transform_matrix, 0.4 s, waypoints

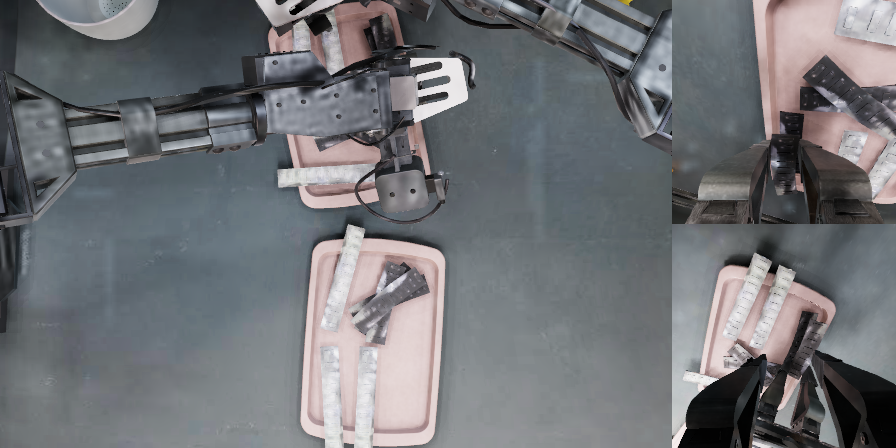R 241 9 113, 0 -1 -100, 56 -83 1, 34. L 188 -44 33, 30 -12 -95, -20 96 -18, 19. Camera -8 -11 854, 5 3 -100, 2 -100 -3
right matrix: 0.825 0.565 -0.003 0.241 0.565 -0.825 -0.011 0.009 -0.009 0.007 -1.000 0.113; gripper: 0.034
left matrix: -0.933 -0.201 0.299 0.188 -0.244 0.963 -0.115 -0.044 -0.264 -0.181 -0.947 0.033; gripper: 0.019

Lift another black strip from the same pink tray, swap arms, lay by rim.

right matrix: 0.826 0.563 -0.003 0.243 0.563 -0.826 -0.008 0.009 -0.007 0.005 -1.000 0.113
left matrix: -0.931 -0.211 0.296 0.186 -0.252 0.962 -0.106 -0.040 -0.262 -0.174 -0.949 0.025; gripper: 0.014
